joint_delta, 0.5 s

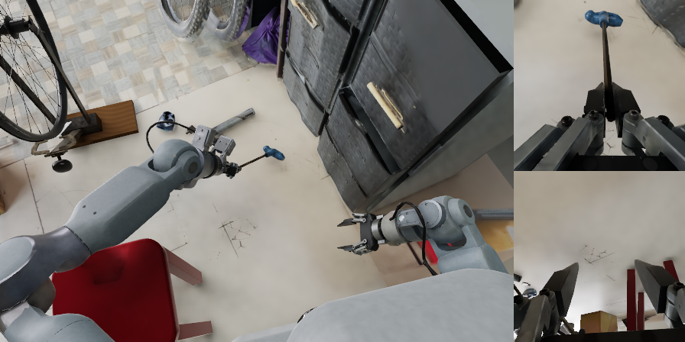R joints -91 61 40 122 154 23 79, 256 -183 242, 16 52 -84, -96 29 -1, 59. L joints -1 -47 60 -89 -91 43 -7, 511 49 245, 21 -46 -86, -62 -75 25, 8. Camera 114 81 1194, 37 -8 -93, -21 -98 0

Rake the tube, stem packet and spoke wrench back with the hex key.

R500500500500500500500501 L497421491535279397205492
